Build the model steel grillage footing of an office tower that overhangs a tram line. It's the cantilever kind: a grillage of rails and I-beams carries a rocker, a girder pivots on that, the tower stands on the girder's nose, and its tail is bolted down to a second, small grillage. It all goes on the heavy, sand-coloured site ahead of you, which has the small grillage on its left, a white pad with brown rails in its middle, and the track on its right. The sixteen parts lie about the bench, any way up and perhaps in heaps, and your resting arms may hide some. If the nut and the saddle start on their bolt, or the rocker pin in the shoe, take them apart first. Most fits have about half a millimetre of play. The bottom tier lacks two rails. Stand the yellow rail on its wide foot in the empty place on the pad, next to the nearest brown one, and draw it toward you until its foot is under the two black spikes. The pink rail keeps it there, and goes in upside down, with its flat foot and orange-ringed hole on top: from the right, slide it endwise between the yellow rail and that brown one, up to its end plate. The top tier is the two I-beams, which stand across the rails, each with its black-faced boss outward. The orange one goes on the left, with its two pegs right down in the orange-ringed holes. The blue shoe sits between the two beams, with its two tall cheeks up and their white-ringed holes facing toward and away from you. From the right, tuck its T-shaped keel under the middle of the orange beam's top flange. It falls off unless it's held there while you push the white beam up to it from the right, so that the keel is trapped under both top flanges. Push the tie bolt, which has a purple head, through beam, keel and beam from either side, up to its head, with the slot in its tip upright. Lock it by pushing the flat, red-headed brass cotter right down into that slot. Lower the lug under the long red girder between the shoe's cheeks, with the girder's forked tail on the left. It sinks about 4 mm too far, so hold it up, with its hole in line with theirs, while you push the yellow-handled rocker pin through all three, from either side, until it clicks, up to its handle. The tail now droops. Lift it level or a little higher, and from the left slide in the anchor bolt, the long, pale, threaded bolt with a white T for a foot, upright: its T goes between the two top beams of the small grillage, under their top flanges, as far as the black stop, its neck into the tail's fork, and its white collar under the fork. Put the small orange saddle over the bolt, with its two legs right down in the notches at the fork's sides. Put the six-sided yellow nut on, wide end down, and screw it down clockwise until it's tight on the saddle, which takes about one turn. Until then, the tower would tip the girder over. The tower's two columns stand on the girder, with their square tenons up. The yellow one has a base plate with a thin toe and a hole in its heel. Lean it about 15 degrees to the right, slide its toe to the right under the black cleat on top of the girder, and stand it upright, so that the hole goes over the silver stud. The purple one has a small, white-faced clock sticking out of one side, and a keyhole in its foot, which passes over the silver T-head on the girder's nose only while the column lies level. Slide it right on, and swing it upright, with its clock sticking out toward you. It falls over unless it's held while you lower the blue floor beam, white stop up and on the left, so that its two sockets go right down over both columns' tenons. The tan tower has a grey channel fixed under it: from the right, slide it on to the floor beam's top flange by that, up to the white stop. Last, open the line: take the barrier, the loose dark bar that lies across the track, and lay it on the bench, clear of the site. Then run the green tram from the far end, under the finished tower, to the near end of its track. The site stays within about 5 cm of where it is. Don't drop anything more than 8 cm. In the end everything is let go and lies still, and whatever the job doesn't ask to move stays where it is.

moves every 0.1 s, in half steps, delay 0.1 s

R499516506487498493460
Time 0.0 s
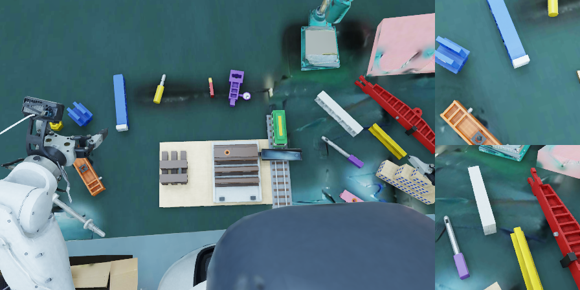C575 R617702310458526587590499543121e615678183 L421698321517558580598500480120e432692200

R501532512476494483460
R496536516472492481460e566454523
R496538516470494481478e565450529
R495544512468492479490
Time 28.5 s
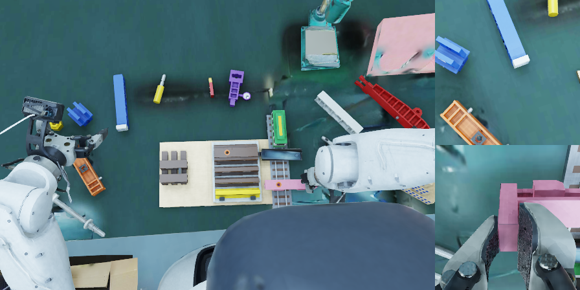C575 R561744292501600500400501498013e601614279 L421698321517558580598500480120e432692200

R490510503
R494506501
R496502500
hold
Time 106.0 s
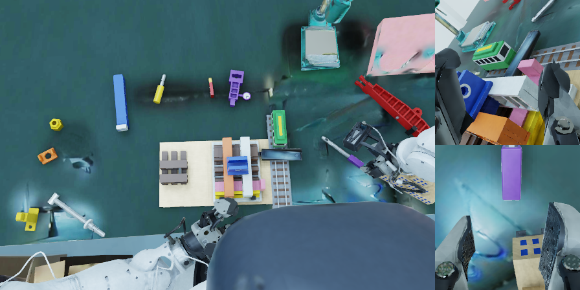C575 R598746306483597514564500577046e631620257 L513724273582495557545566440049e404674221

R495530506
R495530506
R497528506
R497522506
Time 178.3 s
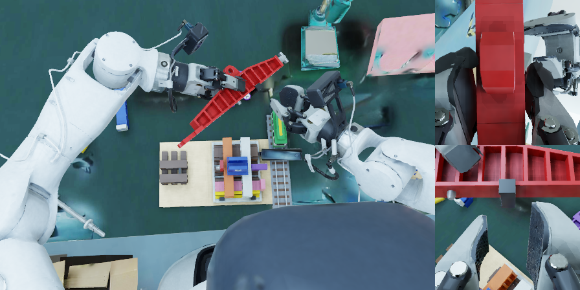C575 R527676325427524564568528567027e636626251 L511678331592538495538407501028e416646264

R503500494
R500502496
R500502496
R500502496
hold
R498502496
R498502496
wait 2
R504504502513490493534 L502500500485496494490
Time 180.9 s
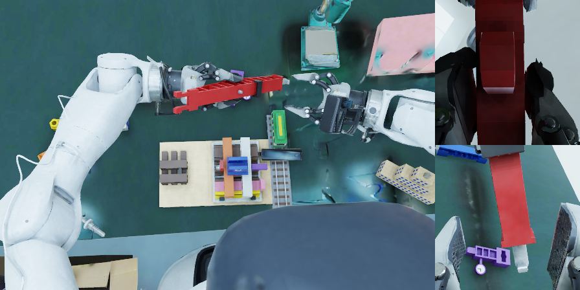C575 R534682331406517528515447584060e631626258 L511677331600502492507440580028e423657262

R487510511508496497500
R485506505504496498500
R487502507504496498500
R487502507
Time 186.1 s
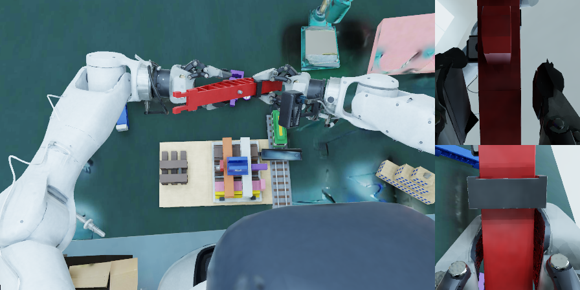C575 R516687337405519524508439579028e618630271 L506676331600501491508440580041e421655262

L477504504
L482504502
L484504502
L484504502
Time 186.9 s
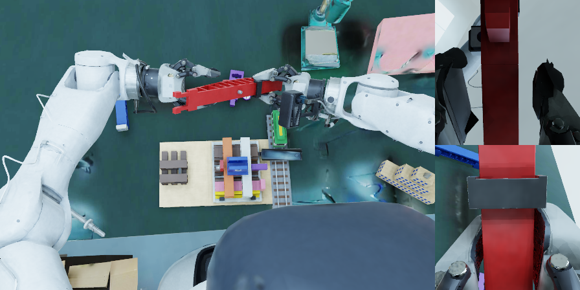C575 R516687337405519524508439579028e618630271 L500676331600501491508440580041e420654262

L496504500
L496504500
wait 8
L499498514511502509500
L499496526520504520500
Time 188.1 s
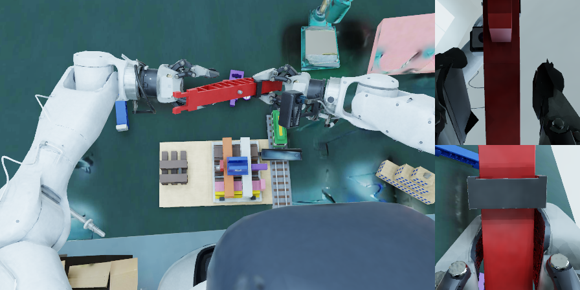C575 R516687337405519524508439579028e618630271 L499677332600503491509439579041e420653262

L498486536524504521500
L498486536526504521500
R504514480489502489490 L498490536524504523500
R508526463480506476490 L498486534524506523500
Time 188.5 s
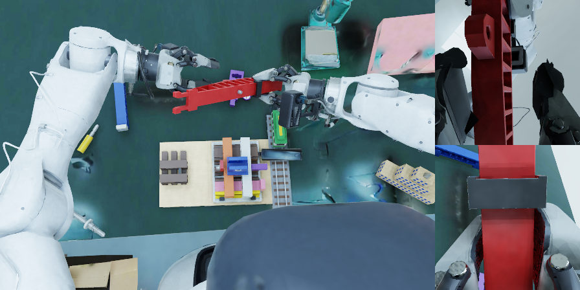C575 R516688336406523524506442581028e619629270 L498677339597523490524428566041e424646268

R509530453477506473490 L498488536524506523500
R509528453477504473490 L498488536524504523500
R509530453477504471490 L498488534524504523500
R509528453477506471490 L498488536526506523500
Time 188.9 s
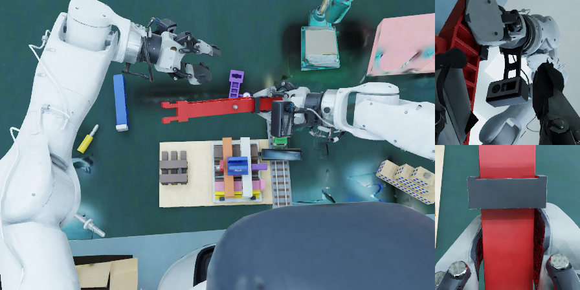C575 R518695327414546522499456590028e622624267 L498676345591541492539424551041e430638272

R509528451477506473490e509490489 L498488536526506521500
R509528453477506473490e507494495 L498486534524504521500
R507526454479506474490 L498490520513502513500
R507526452479504474490 L501492508
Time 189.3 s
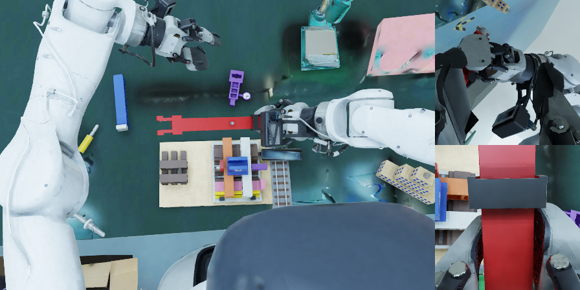C575 R520701318425564517498471596028e623621267 L497674351585553496550423539041e434633275

R507528450477504473490
R509530453477504471490
R507532454477504471490 L502496500
R506532460479504474490e474498519 L502496500
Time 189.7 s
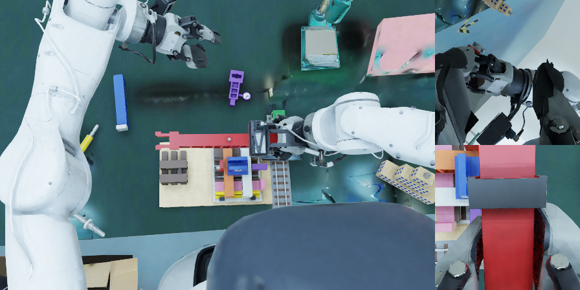C575 R521707307442581506498491600028e619618269 L497674352584554496551423538041e435632275

R507524475488502483490e485506512
R501522490495500493490
R503526494
R505526494
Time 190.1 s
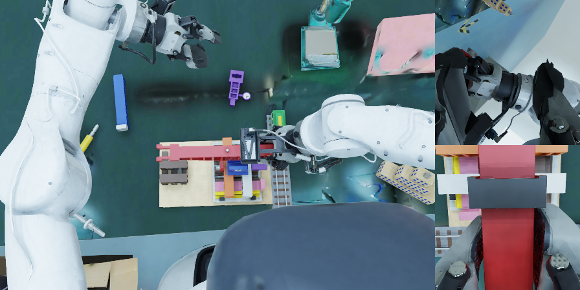C575 R522712303449586501498497600028e616618272 L497674352584554496551423538041e435632275

R504524496498502498490
R504520498496502496490 Le496490500
R504518498 Le496488500
R506518499 L494506501
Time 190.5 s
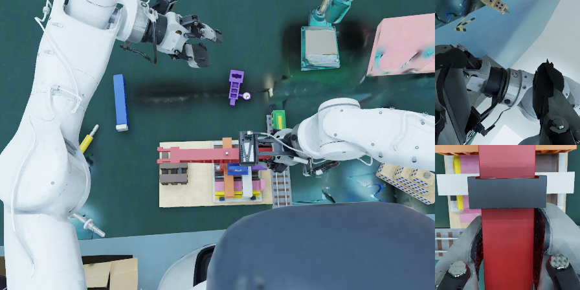C575 R522715303450586501499499600028e615620273 L498674351584554496551423538041e435631275

R506518497 L496502502
R504518496
R504512498
R504508500
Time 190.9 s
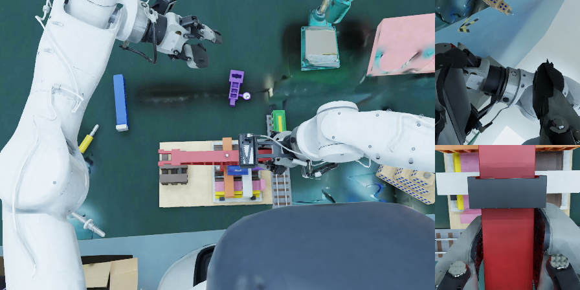C575 R522718302450587500499499600028e614621273 L498674351584554496551423538041e435631275

R504504502
R504504500
R504504500
R504504500
R504504500
R504504500
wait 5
R500504500
R502508500498500502490
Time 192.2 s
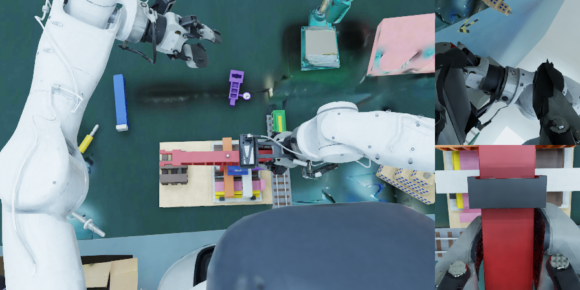C575 R523719302450587501499499600028e614621273 L497674352584554496551423538041e435631275

R500506500
hold
R498504500
R498508498
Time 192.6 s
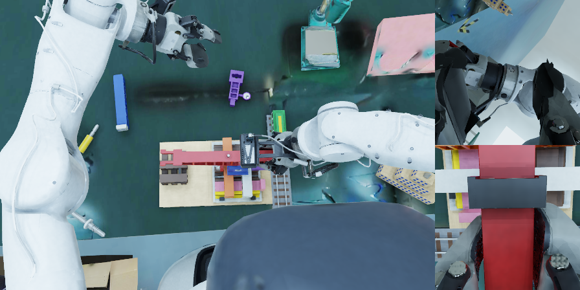C575 R523720302450586500499500600028e614622273 L497674352584554496551423538041e435631275

R498506500
R500504502
R498502500
R498502496
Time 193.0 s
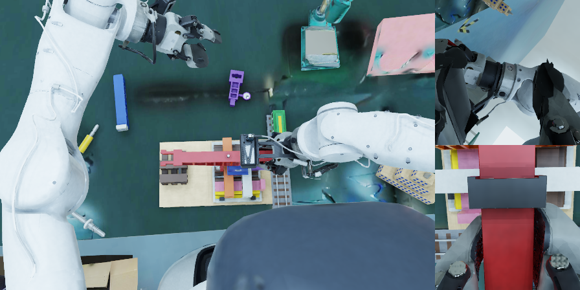C575 R523721302450586500499500600028e614622274 L497674352584554496551423538041e435631275

R498504498
R498506498
R498504500
hold
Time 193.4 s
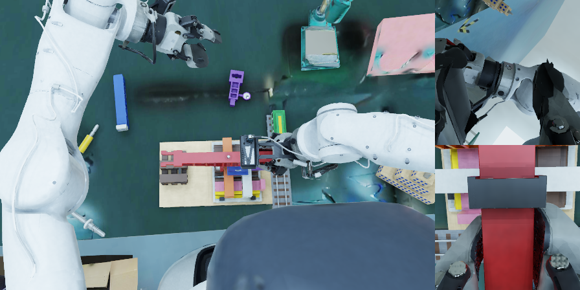C575 R523722302450586500499500600028e614623274 L497674352584554496551423538041e435631275

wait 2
R498508500
R498514500
R500512498
R500510500
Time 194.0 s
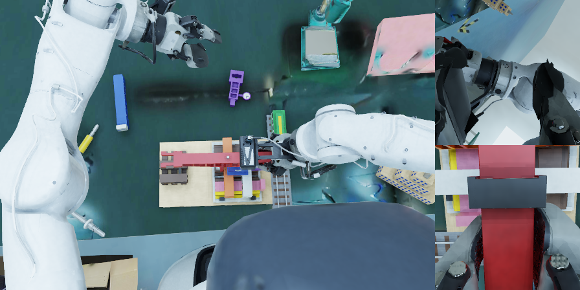C575 R523723302450586500499500600028e613624274 L497674352584554496551423538041e435631275

R500512500
R500512500
R500510500
R500508500
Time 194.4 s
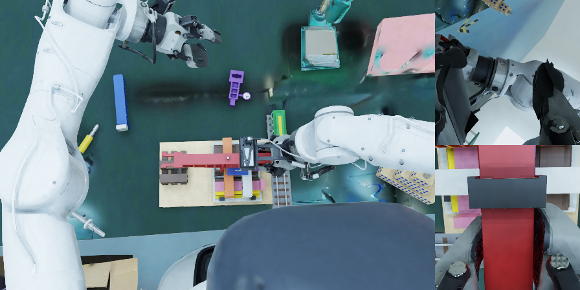C575 R523726302450586500499500600028e613625275 L497674352584554496551423538041e435631275

R500504500
hold
hold
hold
L477518492494486501525
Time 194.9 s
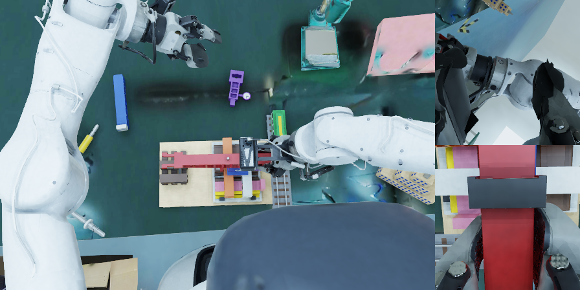C575 R523726302450586500499500600028e613625275 L497674352584554496551423538041e434631275

L453536485486472503525
L464528478488484501515
L474524477488486501500
L462532480484474502500
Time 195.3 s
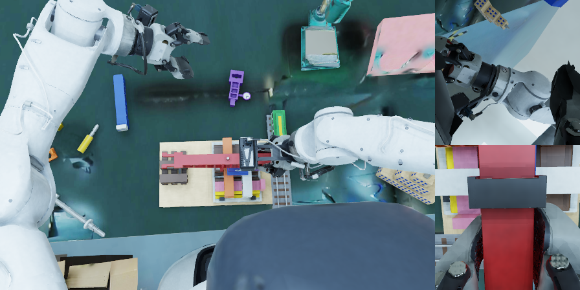C575 R523726302450586500499500600028e613625275 L490679350583556505546427551065e421633269

L466528482490482503500
L472526479490484501500
L462532480484474502500
L466528482488484503500
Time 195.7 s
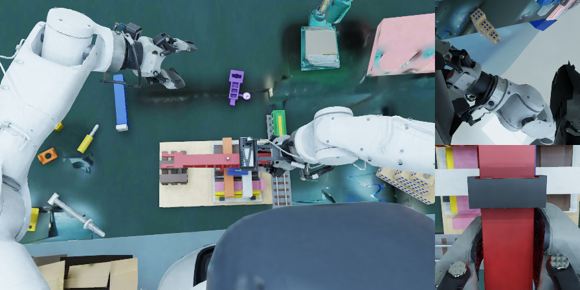C575 R523726302450586500499500600028e613625275 L480686347579559516535435567066e410636262

L472526481490484501500
L460532480486474503500
L468528483488482503500
L472526481490484501500
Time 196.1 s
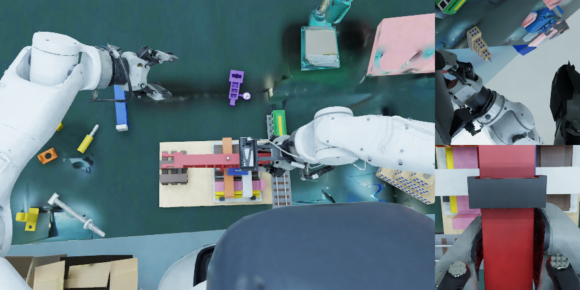C575 R523726302450586500499500600028e613625275 L473691345576562521527441576066e403639255

L460532480486474503500
L466528482488482503500
L472526483490484501500
L460534482486474503500e475494469
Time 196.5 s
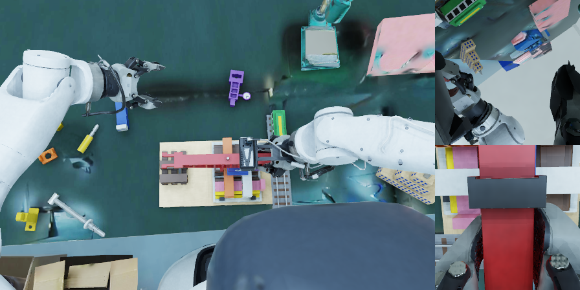C575 R523726302450586500499500600028e613625275 L465697342571565528514448584066e398640249

L468528483488482503500e480488480
L468528483489484505500
L458532481486474503500
L468526483490482503500
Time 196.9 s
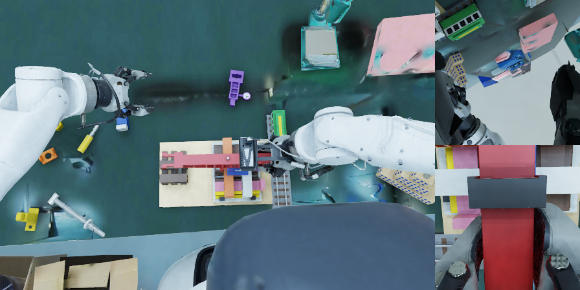C575 R523726302450586500499500600028e613625275 L457702339565569533502456590066e394640245

L472526483490484503500
L460532482486474503500
L467528485490482503500
L471526485490484501500e491488489
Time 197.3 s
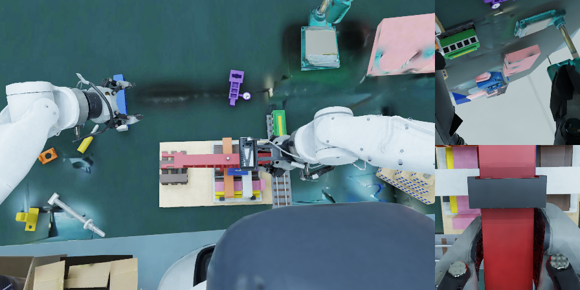C575 R523726302450586500499500600028e613625275 L449709336557574536488464592066e391640239

L460532482484474502500e490486485
L463526484489482505500
L469524485490482503500
L458538479484474502500
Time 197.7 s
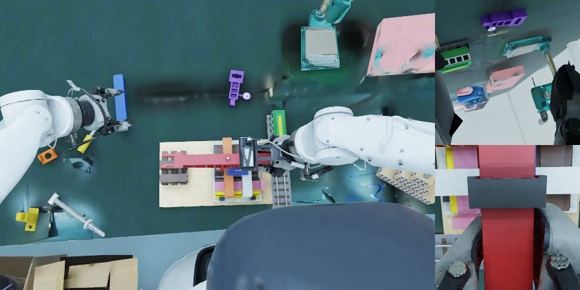C575 R523726302450586500499500600028e613625275 L441714334550577538474471592066e390638237

L469528485490484503500
L470528483490482503500
L458536481484472502500
L470528483488484503500
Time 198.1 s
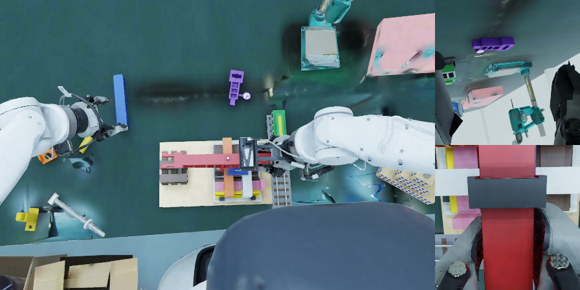C575 R523726302450586500499500600028e613625275 L433720331542582539459479589066e389638234

L467528485490484503500
L454536481486472503500
L465530484490482503500
L467528485488482503500
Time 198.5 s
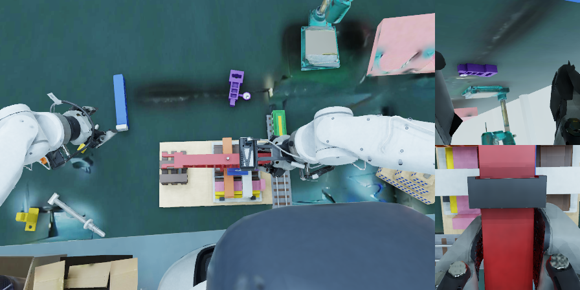C575 R523726302450586500499500600028e613625275 L425726328535586537446486583066e388639233

L454536481484472502500
L469528485490482503500
L467528485490482503500
L454536481484474502500
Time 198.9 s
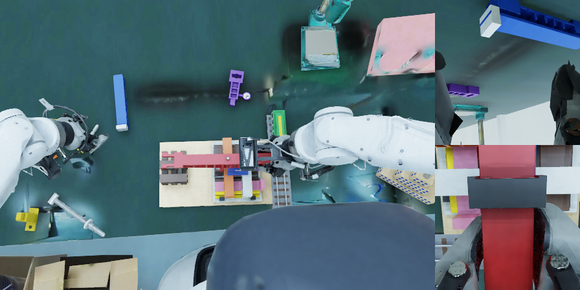C575 R523726302450586500499500600028e613625275 L417731325527590535432492573066e388640232

L467528485488482503500
L475526487492484503500
L471528487490482503500
L467530485488482503500
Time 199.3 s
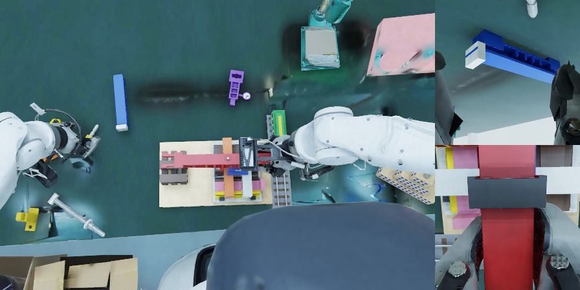C575 R523726302450586500499500600028e613625275 L410736322520593531423496564066e388640233

L483516492494490501500
L487514493494492501500
L485516492494490501500e504518498
L487516493494490501500e504520496
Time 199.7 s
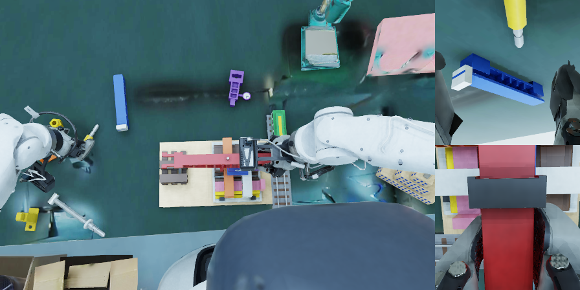C575 R523726302450586500499500600028e613625275 L404740320516595527417498556066e389642233

L491514493496492500500
L492510495498494500500
L492510497496494500500
L494508497496494500500
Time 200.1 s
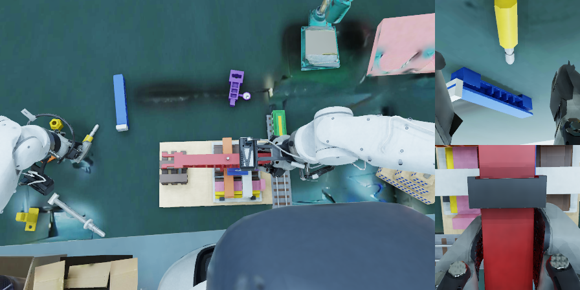C575 R523726302450586500499500600028e613625275 L402742319514596525414499552066e389644233

L494508497498494500500
L494508497
L498506498
hold
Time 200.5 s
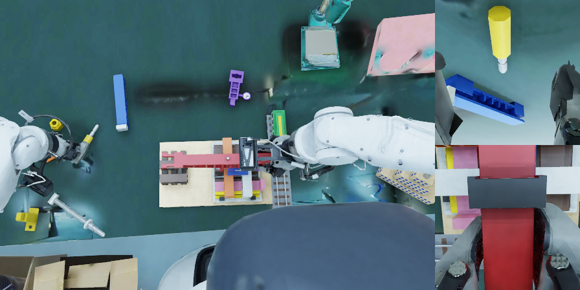C575 R523726302450586500499500600028e613625275 L400744318513596524413499549066e390645233

L506500501
L504500500
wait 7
L504512502498500500480
L506522505500500500480
L504528504500498500488
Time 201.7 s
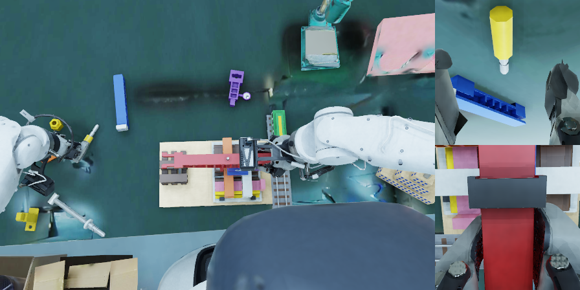C575 R523726302450586500499500600028e613625275 L402745319514596524413500549048e391646234

L500530502
L502532504
L502532504
L500528502e515526506
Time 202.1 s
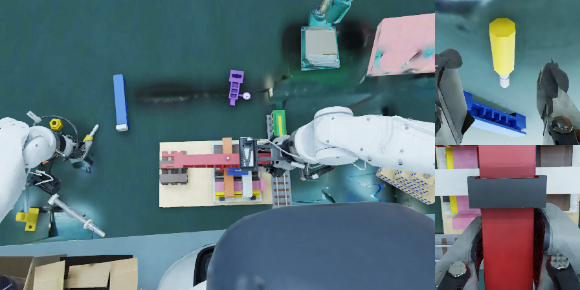C575 R523726302450586500499500600028e613625275 L402751320514596524412500548047e393649237

L498522502e512524501
L500514502
L500512502
L500512502
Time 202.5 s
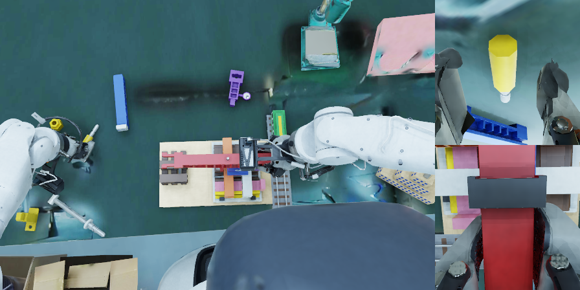C575 R523726302450586500499500600028e613625275 L402755321513596524412500548047e395653238

L500512502
L500512500
L498512500
L498512500
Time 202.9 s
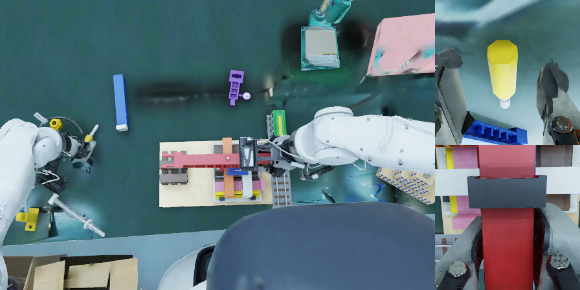C575 R523726302450586500499500600028e613625275 L403757322514596524412500548047e397654239

L498508500
L498504498
L498502498500500500460
L498502498500500500460
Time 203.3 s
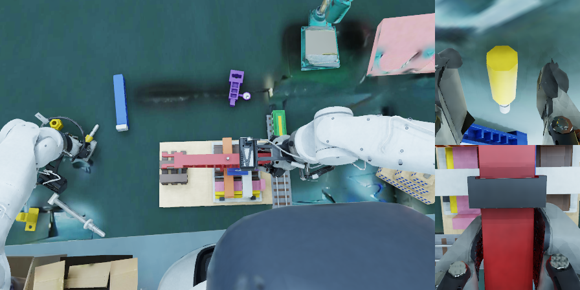C575 R523726302450586500499500600028e613625275 L403758322514596524412500548040e397654239

L496502498500500502468
L496500498500500502483
L496500498500500500483
L496502498498500500483
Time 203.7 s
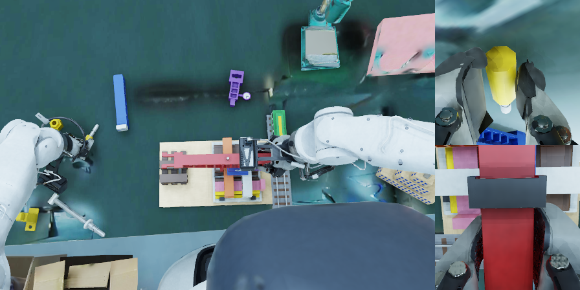C575 R523726302450586500499500600028e613625275 L403758322514596525413500548018e397654239

L496502498
hold
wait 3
L498480498
L496460498
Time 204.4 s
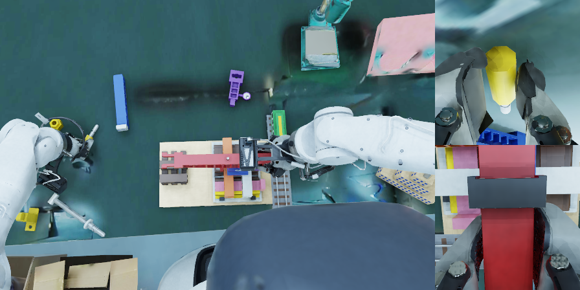C575 R523726302450586500499500600028e613625275 L403757321514596523412501548018e396653238

L517436494502500496490
L540426486503500492490
L558448480503500488490
L567474477503500486490e485502466
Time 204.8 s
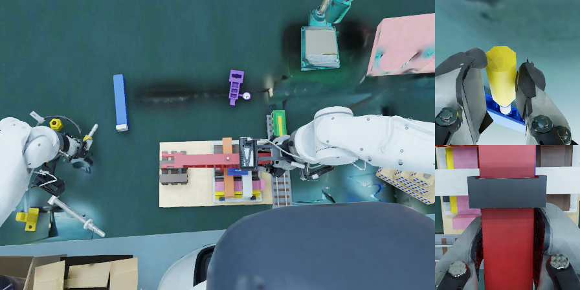C575 R523726302450586500499500600028e613625275 L408746318517596524412504547018e392649234

L570488469501500486490e491510467
L542492480501500490490
L542492480499498490490
L557490476499496488490
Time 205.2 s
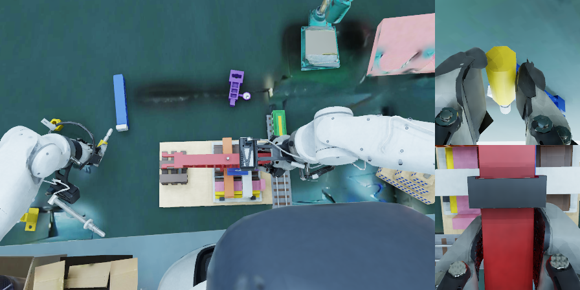C575 R523726302450586500499500600028e613625275 L419744314524594524412511547018e390649228

L569490471499498486490
L542494482501498490490e500514480
L542492482501498490490e502520478
L559492474499496486490
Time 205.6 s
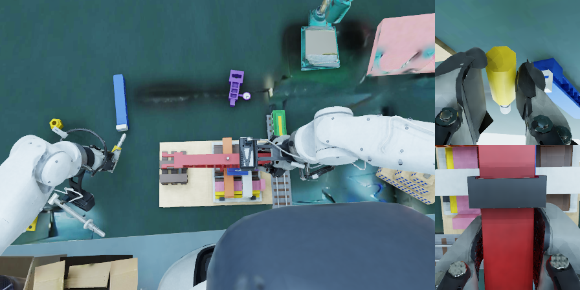C575 R523726302450586500499500600028e613625275 L429742309531592525412518544018e389650225

L572492469498496484490
L542494482499496492490
L542492482499496492490
L557488478499494488490e505522476
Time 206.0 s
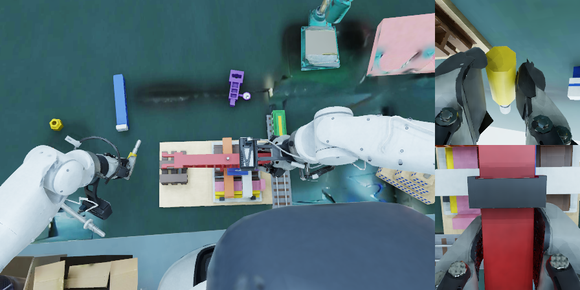C575 R523726302450586500499500600028e613625275 L442741304539589524413527540018e389653221

L567490471497494486490e509530473
L546494479499496488490
L546492479499496490490
L557490476497494488490
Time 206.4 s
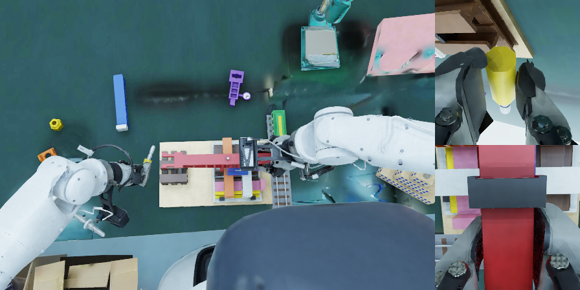C575 R523726302450586500499500600028e613625275 L452740299544586525413534536018e390657218

L569490471495494485490e517536474
L544492483497496490490e517538474
L548492481497494488490
L557490478497492488490
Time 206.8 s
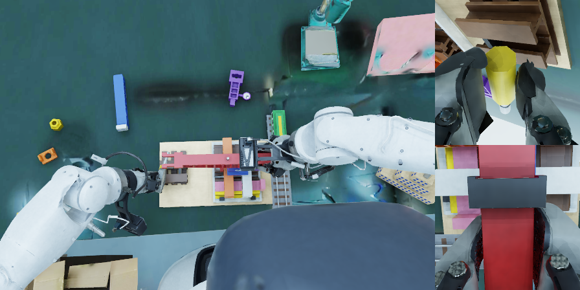C575 R523726302450586500499500600028e613625275 L462739295550583524415542532018e393661214

L572488469497492486490
L544492481499494492490e525540470
L546492479497494492490e534548463
L559488476495490485490
